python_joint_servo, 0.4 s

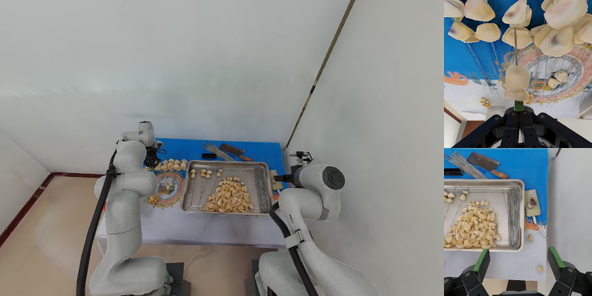R joints -3 -63 -7 -160 -3 127 -5, 354 -364 399, 50 0 -86, -1 -100 -1, 90. L joints 4 45 6 -75 1 94 12, 612 417 104, -43 2 -90, -1 -100 -2, 1. Camera -71 -19 1143, 64 -4 -77, -4 -100 2
right.servo_j([-0.054, -1.095, -0.130, -2.789, -0.052, 2.219, -0.082])
right.gripper.move(0.090)
left.servo_j([0.062, 0.790, 0.109, -1.301, 0.016, 1.648, 0.203])
left.gripper.move(0.001)

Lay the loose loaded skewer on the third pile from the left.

left.servo_j([0.072, 1.012, 0.096, -0.996, 0.004, 1.542, 0.212])
left.gripper.move(0.000)
